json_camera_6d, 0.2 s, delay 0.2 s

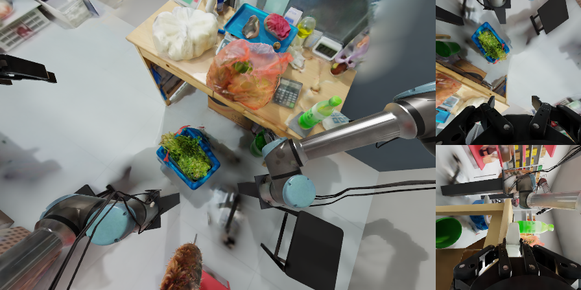R 670 -108 725, -99 0 15, -14 -28 -95, 32. L -436 -155 332, -13 -22 97, -99 10 -11, 88. Camera 650, 6 -27 -96
{"right": {"position": [0.670, -0.108, 0.725], "rotation": [-0.043, 0.960, -0.277, -0.140, -0.280, -0.950], "gripper": 0.032}, "left": {"position": [-0.436, -0.155, 0.332], "rotation": [0.072, 0.971, 0.229, -0.989, 0.099, -0.109], "gripper": 0.088}}

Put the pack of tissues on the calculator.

{"right": {"position": [0.630, -0.179, 0.645], "rotation": [-0.098, 0.972, -0.213, -0.159, -0.226, -0.961], "gripper": 0.000}, "left": {"position": [-0.436, -0.155, 0.332], "rotation": [0.072, 0.971, 0.229, -0.989, 0.099, -0.109], "gripper": 0.088}}
